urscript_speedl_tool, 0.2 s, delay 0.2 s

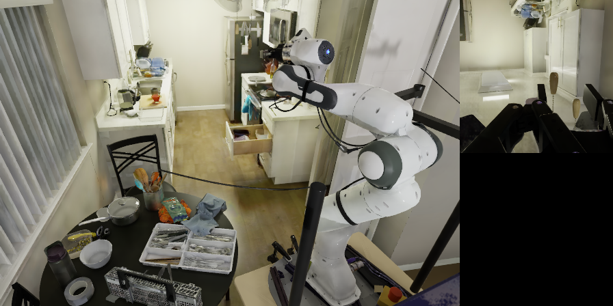R 151 224 1188, -43 17 88, -90 0 -44, 44. Camera 1291, 0 51 86, 100 0 0

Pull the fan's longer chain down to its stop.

speedl(in_tool([-0.060, 0.008, 0.154, -0.03, 0.01, 0.00]), a=5)
rq_move(126)
